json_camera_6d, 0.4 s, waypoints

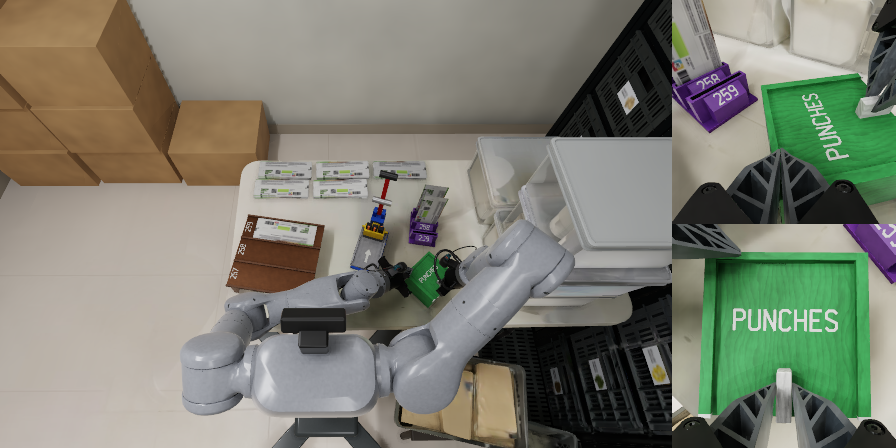R 337 186 1172, -18 29 94, 74 -59 33, 10. L 239 153 1197, 70 -14 70, 54 74 -39, 0. Camera 1212, 1 -48 -88
{"right": {"position": [0.337, 0.186, 1.172], "rotation": [-0.650, -0.753, 0.107, 0.738, -0.591, 0.326], "gripper": 0.010}, "left": {"position": [0.239, 0.153, 1.197], "rotation": [0.462, -0.653, -0.600, 0.543, 0.743, -0.391], "gripper": 0.000}}

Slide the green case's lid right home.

{"right": {"position": [0.335, 0.183, 1.173], "rotation": [-0.655, -0.749, 0.099, 0.733, -0.598, 0.323], "gripper": 0.024}, "left": {"position": [0.235, 0.154, 1.196], "rotation": [0.477, -0.658, -0.583, 0.541, 0.742, -0.395], "gripper": 0.036}}
